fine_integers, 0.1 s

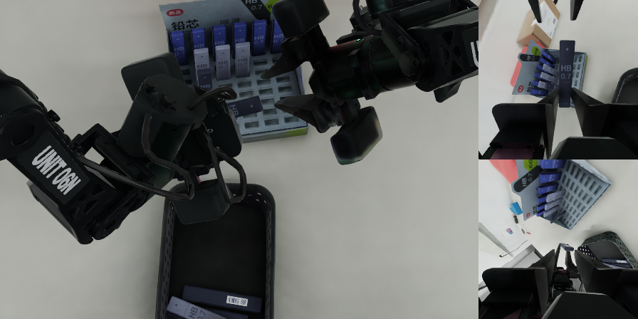R 353 -69 195, 21 67 -71, -68 -43 -60, 32. L 345 15 138, 67 -39 -63, -74 -32 -59, 17. Camera -13 -13 838, 40 -2 -92, -2 -100 1
35320,-6859,19468,-21546,9695,1205,3228,34500,1486,13757,-20816,17357,-12715,1739

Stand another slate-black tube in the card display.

34997,-6834,19658,-21558,9676,1233,3306,34855,1513,13839,-21378,16736,-13229,0
